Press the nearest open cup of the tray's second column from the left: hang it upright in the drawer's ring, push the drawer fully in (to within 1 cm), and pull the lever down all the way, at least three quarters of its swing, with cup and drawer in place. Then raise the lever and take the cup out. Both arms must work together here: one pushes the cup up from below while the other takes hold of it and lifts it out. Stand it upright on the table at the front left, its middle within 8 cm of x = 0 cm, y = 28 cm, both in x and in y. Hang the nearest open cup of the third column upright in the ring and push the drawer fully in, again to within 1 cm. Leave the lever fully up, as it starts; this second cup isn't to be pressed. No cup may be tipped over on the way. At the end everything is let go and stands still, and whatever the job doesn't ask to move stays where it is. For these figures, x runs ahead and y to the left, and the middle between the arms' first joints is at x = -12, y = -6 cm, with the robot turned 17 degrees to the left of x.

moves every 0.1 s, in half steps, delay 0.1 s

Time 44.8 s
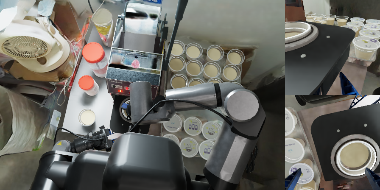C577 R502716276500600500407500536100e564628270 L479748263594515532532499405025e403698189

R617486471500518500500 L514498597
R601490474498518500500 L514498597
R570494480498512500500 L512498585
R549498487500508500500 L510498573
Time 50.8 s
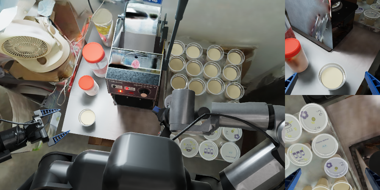C577 R528713270500600500413500549100e588622254 L413723273578546543548500412101e381668187

hold
hold
hold
hold
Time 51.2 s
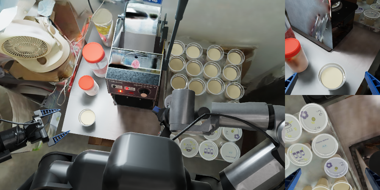C577 R528713270500600500413500549100e588622254 L413723273578546543548500412101e381668187

done
